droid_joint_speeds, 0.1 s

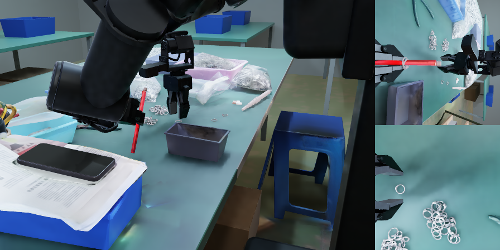R joints -61 -29 87 -90 -88 75 -26, 345 -101 34, -1 1 -100, 84 -54 -1, 43. L joints -49 61 -93 -83 40 -24 -42, 348 162 99, -1 -87 -50, -100 1 0, 10. Camera -43 894 389, 32 -88 -35, -94 -34 0

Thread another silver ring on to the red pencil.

[0.00, 0.00, -0.01, 0.00, 0.00, -0.02, 0.01, 0.58, 0.00, 0.00, 0.00, 0.00, 0.00, 0.00, 0.00, 1.00]
